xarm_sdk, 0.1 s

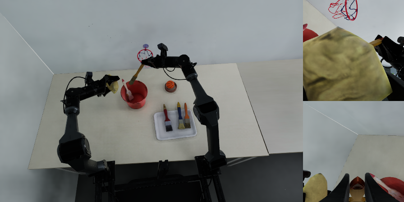R 519 31 330, 33 89 -32, 42 -45 -79, 18. L 401 200 314, 56 -72 -41, 4 -47 88, 85. Camera -118 12 1071, 47 -1 -88, -5 -100 -2
right.set_servo_cartesian([518.6, 30.5, 329.9, -112.3, -31.6, -8.5])
right.set_gripper_position(151)
left.set_servo_cartesian([401.3, 200.4, 313.7, 114.9, -13.2, 31.6])
left.set_gripper_position(727)

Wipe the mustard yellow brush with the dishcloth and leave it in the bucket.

right.set_servo_cartesian([515.5, 51.8, 312.4, -128.5, -41.3, 0.7])
right.set_gripper_position(42)
left.set_servo_cartesian([340.3, 196.1, 318.2, 115.7, -9.7, 42.0])
left.set_gripper_position(599)
